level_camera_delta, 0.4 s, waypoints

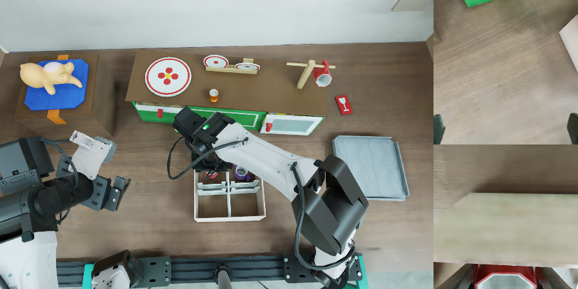R -13 709 202, -4 100 2, 100 4 2, 38. L -239 562 138, 18 87 46, 93 0 -36, 92. Camera 791, 0 94 35, 100 0 0

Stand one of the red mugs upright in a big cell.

R505520493496499497494 L500500500500500500501
